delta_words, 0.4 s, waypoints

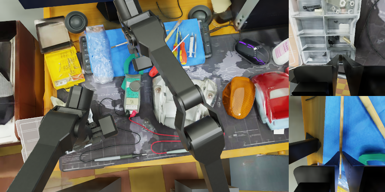R -34 691 381, -14 89 42, 28 45 -85, 3. L -165 725 69, 1 100 -1, 93 0 36, 6. Camera 752, 0 96 27, 100 0 0

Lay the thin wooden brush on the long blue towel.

R left 4 down 18 away 10 tipaway 0 close 3 L down 10 tipaway 0 close 6
